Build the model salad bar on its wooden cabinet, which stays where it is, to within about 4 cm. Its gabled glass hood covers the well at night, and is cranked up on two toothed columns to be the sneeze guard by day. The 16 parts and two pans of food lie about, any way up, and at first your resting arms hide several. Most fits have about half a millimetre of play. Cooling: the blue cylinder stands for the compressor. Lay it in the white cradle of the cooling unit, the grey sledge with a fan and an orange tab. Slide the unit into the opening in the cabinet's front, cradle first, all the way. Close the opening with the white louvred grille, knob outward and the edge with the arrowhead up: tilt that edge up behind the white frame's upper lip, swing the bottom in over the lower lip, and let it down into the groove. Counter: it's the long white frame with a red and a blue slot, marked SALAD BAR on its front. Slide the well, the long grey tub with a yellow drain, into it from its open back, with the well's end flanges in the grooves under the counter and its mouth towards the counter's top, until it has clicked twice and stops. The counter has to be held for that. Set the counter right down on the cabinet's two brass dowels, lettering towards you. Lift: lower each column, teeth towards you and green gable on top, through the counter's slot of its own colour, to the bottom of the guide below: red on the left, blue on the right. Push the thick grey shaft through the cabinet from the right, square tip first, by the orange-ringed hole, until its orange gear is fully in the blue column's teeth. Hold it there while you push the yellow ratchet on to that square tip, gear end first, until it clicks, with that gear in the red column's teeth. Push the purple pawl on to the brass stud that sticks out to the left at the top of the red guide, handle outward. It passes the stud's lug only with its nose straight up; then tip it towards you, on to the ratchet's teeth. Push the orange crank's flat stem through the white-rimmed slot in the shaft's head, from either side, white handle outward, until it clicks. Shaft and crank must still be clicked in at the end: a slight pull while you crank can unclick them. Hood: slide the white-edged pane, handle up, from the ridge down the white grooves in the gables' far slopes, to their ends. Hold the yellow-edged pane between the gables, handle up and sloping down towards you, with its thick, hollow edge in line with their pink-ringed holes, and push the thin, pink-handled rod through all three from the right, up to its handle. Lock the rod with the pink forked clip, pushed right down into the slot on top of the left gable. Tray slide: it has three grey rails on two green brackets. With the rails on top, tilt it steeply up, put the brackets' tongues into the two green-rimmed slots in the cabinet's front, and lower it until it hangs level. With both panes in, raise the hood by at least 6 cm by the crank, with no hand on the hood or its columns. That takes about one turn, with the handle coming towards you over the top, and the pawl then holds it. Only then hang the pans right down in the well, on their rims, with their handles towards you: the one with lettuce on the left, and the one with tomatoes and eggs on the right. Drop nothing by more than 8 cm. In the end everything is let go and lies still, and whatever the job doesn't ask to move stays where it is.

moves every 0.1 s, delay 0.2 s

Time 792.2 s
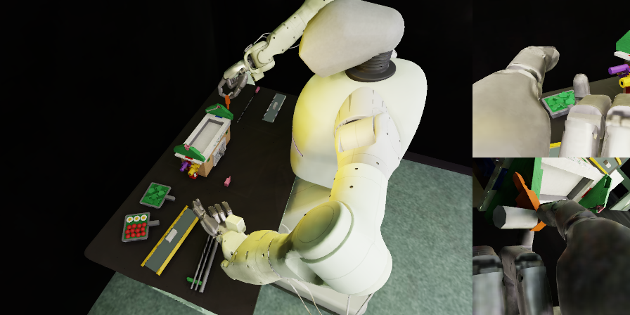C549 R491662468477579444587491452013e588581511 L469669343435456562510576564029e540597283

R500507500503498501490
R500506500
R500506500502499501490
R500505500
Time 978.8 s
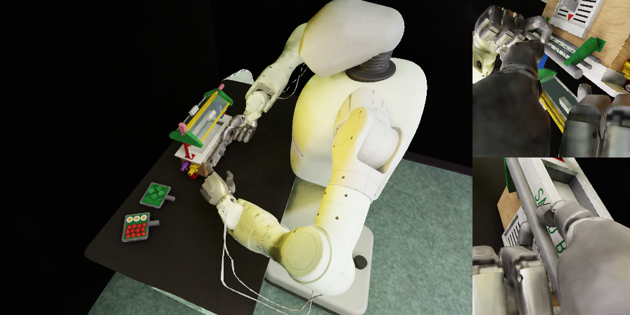C549 R487683424427508433481402508011e572619505 L484686387506549587408468524058e541628287

R502502500503500507491
R502502499503501507491
R502502500502501506491
R502502500502500505491
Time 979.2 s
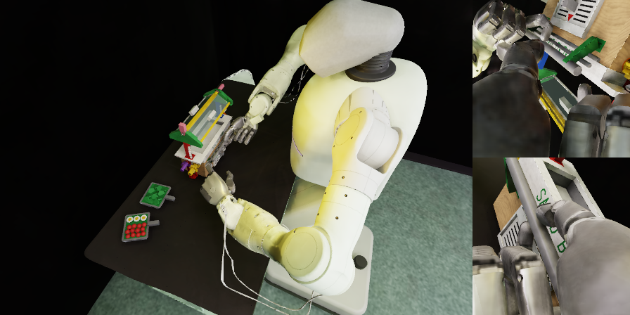C549 R488684424426504433491401504011e572620505 L484686387506549587408468524058e541628287

R502502500503500506491
R502503499503500507491
R501503499503500507491
R501503500503500506491
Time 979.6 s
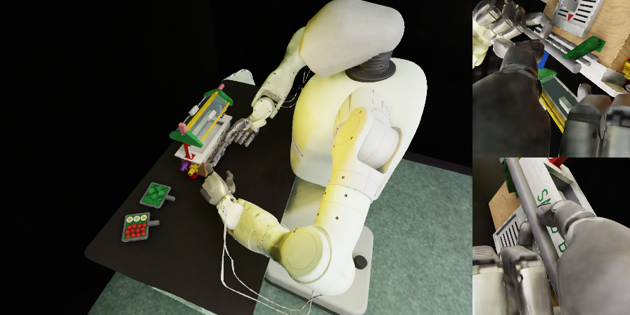C549 R489685424426500433500400501011e573622504 L484686387506549587408468524058e541628287

R502503500503500506491
R502502499503500507492
R502503499503500507492
R502503499503500506492
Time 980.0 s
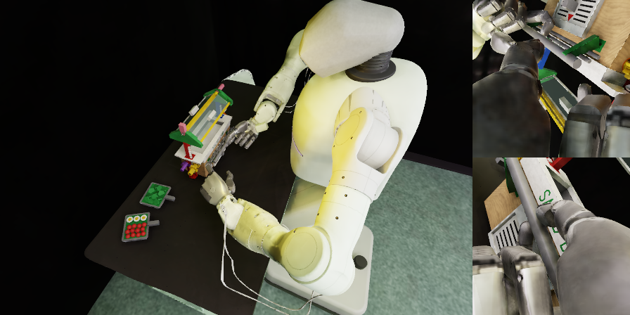C549 R489686423426495433510401496011e573624504 L484686387506549587408468524058e541628287

R501503500502500506492
R501503500502500506492
R501503499503501506492
R501503499503501507492
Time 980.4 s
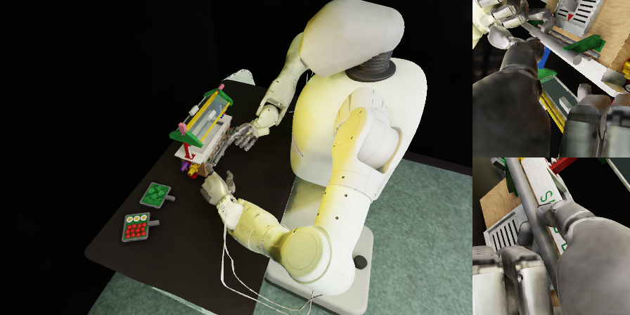C549 R490688423427491432520402492011e573626503 L484686387506549587408468524058e541628287

R502503500503500507492
R502503500503500506492
R501502500502500503492e508512500
R500502500502500504492e510514499
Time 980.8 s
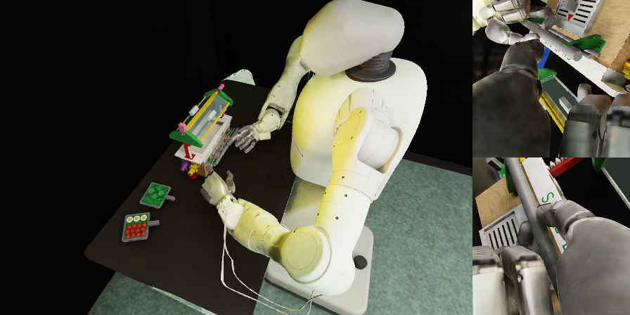C549 R490689423428486432529405488011e573629502 L484686387506549587408468524058e541628287

R501504501502500506492
R501504500502500506492
R501503500503500506492
R501503499503500506492e509514497
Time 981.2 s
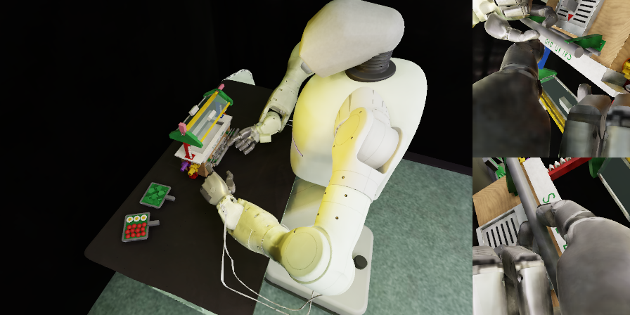C549 R491690423429483432536408485011e576634501 L484686387506549587408468524058e541628287

R501502500502500504492e511515498
R501502501
hold
hold
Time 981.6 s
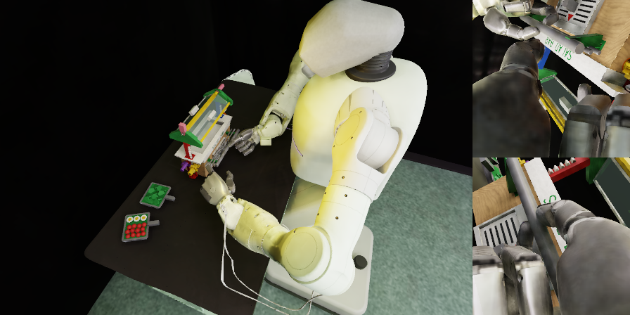C549 R491691423430480431542411483011e578638500 L484686387506549587408468524058e541628287

hold
R500500500500501500520
R500500500500501500520
R500500500500500500514
hold
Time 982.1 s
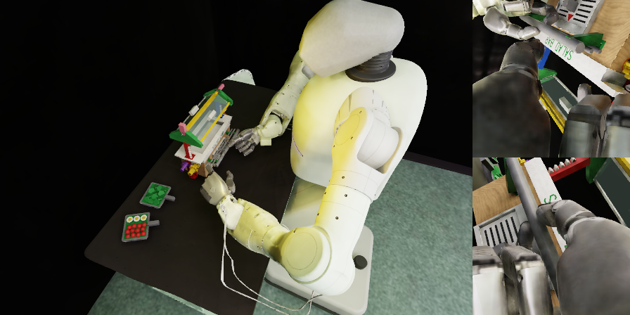C549 R491691423430480431542411482018e578638500 L484686387506549587408468524058e541628287

hold
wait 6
R511505502e506501503
R533512505e518503508
R538513505e520503509
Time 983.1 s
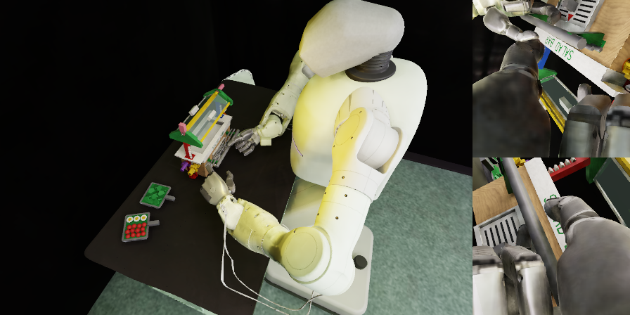C549 R492691423430480431542411482026e579638500 L484686387506549587408468524058e541628287

R519507503e510501505
R504501501
hold
hold
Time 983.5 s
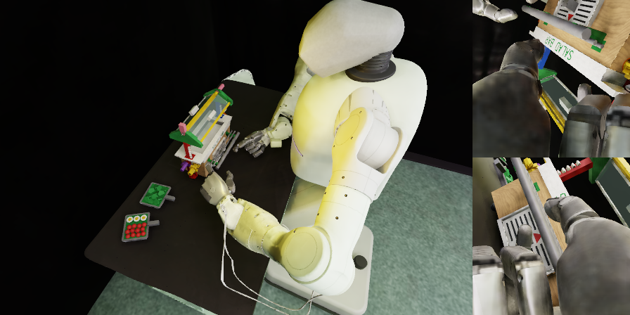C549 R502695424430481431542411482026e585639503 L484686387506549587408468524058e541628287

hold
R510496507497500502500e514502505
R534487520493500507500e546503515
R554480531492500510500e568499520
R546484527495500507500e556493515
R520494513e525495506
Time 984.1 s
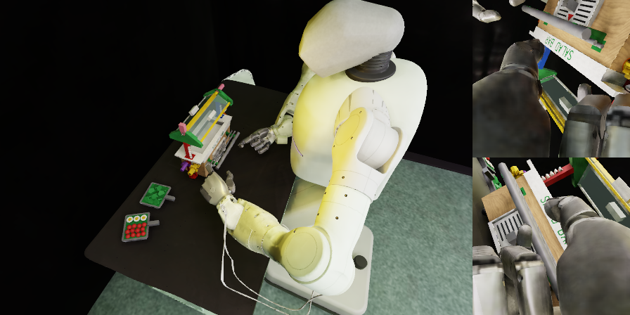C549 R512690429433470432549414489026e595640506 L484686387506549587408468524058e541628287

R504499503
hold
hold
hold
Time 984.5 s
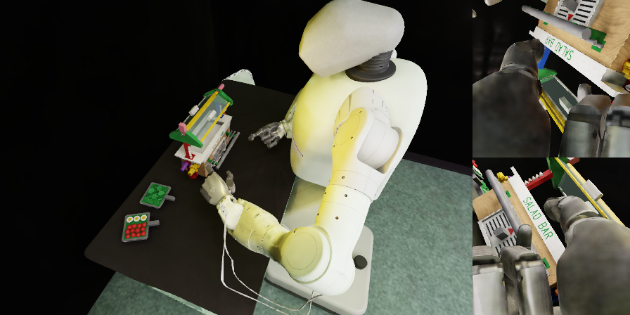C549 R520687434434466433553416491026e607638509 L484686387506549587408468524058e541628287

R499501504501501500500e502499500
R494502517502503499500e506498502
R488504535505507497500e512495504
R484505552507511496500e518492505
R483505567509513495500e521489505
R485502579510514495500e523485506
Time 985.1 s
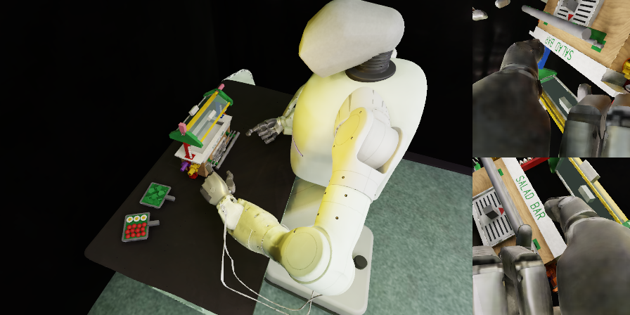C549 R516688445428471437550415483026e611636511 L484686387506549587408468524058e541628287

R489498589511516494500e524482506
R494493595512517493500e524479506
R499486595512516493500e522476506
R502480591511515494500e519475505
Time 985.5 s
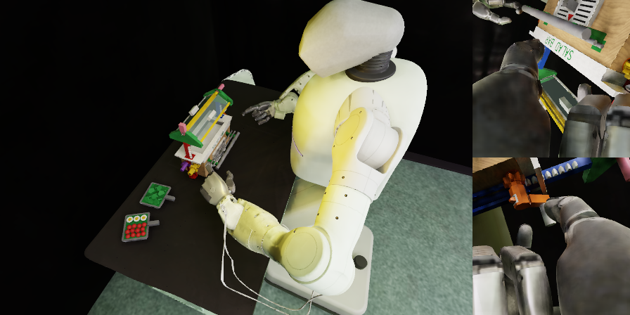C549 R510688480414486451537416460026e620630513 L484686387506549587408468524058e541628287

R504475583510514495500e516476504
R506473571509512496500e513478503
R506475557507509496500e510480502
R505480540505506497500e506485502
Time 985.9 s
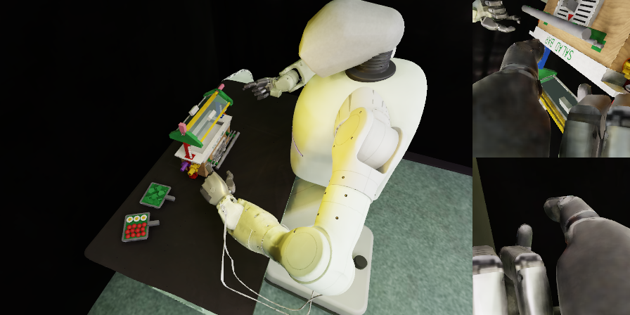C549 R510678517405499469520421441026e628620515 L484686387506549587408468524058e541628287

R503487523503504499500e504491501
R502496509e501497500
R501500502
hold
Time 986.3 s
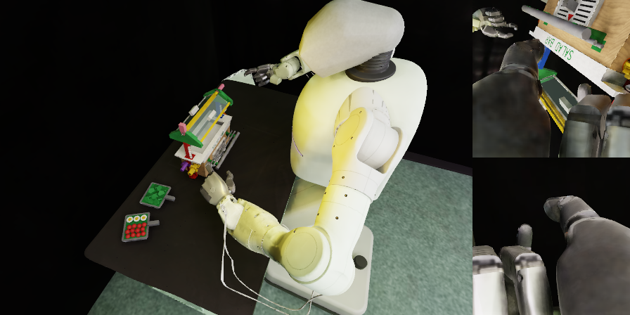C549 R512671531403504477512425435026e630614516 L484686387506549587408468524058e541628287

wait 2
L489490496503494496500
L478480491506488491500
L475477489506487489500
L475477490506487489500
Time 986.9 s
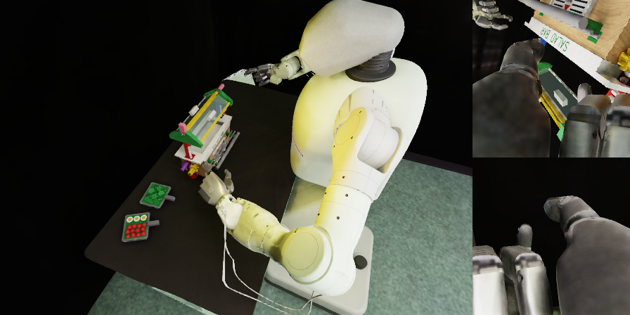C549 R512671531403504477512425435026e631614516 L480683385502546589406472517058e541627287

L475479489506486489496
L476482488507486489500
L482488490505489491500
L488493492503493494500
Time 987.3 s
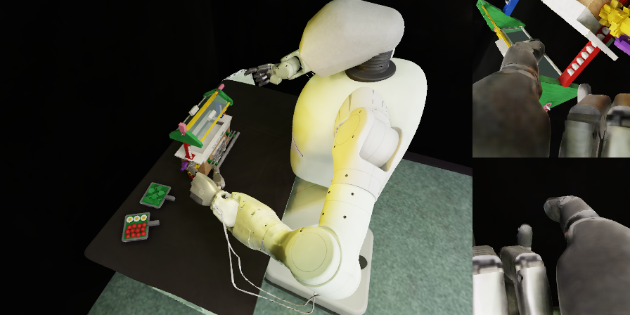C549 R512671531403504477512425435026e631614516 L470674381490538592401488495057e542623285

L489494493504494495500
L490495494503494495500
L491496493503494494500
L490496492504493494500
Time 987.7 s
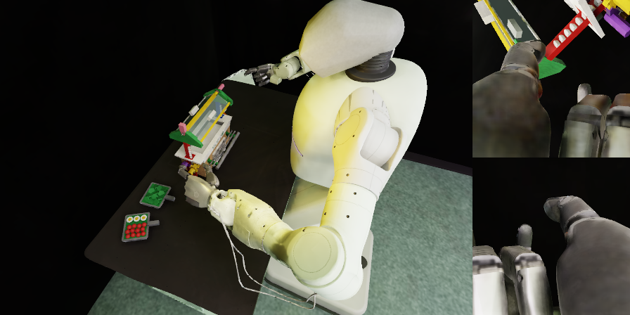C549 R512671531403504477512425435026e631614516 L464671377483533593402498483056e542621284

L489496492504493494500
L491497493503494494500
L491497493503494494495
L490497492504492493495
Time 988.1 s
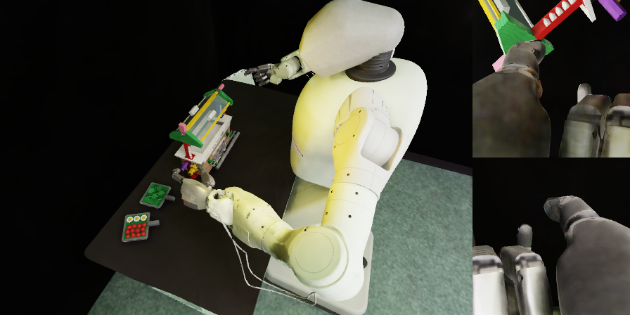C549 R512671531403504477512425435026e631614516 L460669374477530593404509473056e542620284

L490497491504492493500
L493498494503495496500
L493499493503495495500
L492500491505493493500
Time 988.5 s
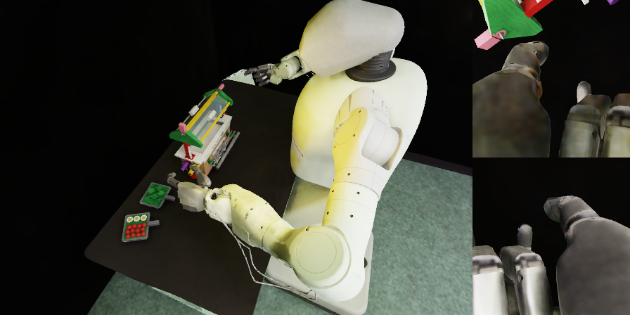C549 R512671531403504477512425435026e631614516 L456668371470528591409519464051e542619283

L491500490505492492500
L491501490505491492500
L491500490506491492500
L493501491505493492500
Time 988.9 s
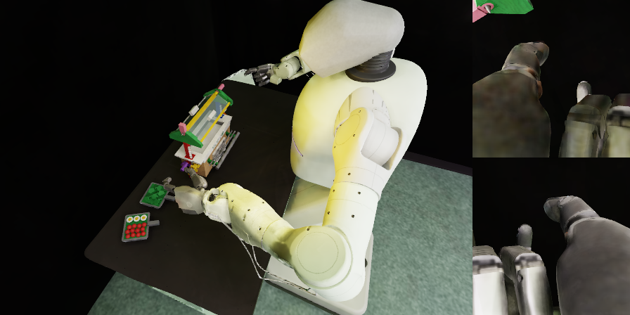C549 R512671531403504477512425435026e631614516 L452668367463525589416531456051e543619283

L493502490505492491496
L493503489506491491500
L495502492505493493500
L495504491506493492500
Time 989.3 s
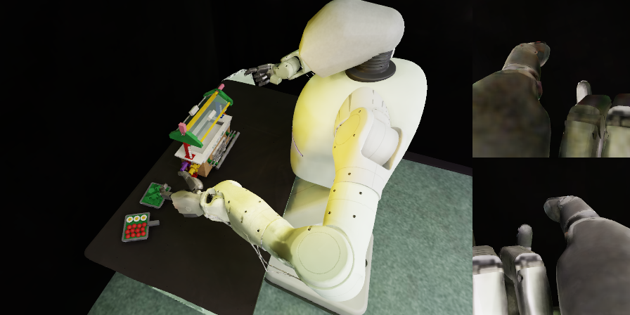C549 R512671531403504477512425435026e631614516 L449668362455523586426545450048e543618283

L494505489507491490500
L496505492505493493500
L497505493505493492500
L497507490508491489500
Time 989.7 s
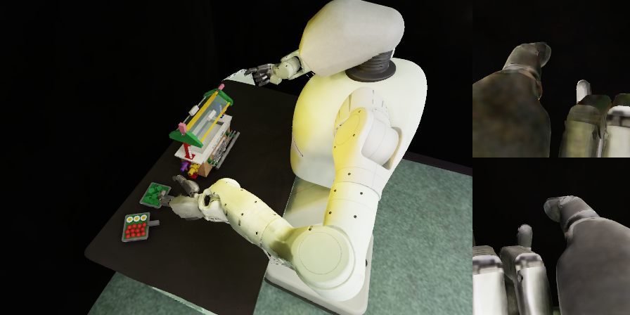C549 R512671531403504477512425435026e631614516 L447670358448521583439558447047e543618283

L498504494505494493500
L498506494505494493495
L498508492508491490495
L499510492510489488500
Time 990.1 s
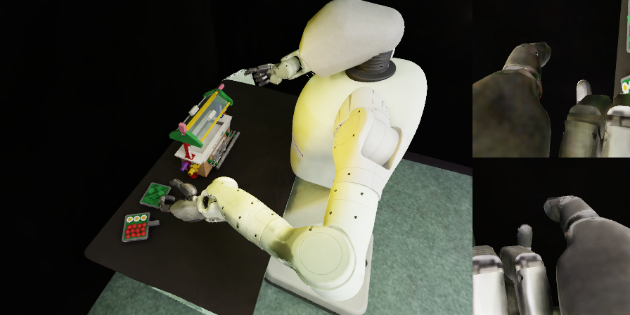C549 R512671531403504477512425435026e631614516 L446672355442521579452570446045e543618283

L500510493510490488500
L501511493510490488500
L501512494510490488500
L502512496510491488496
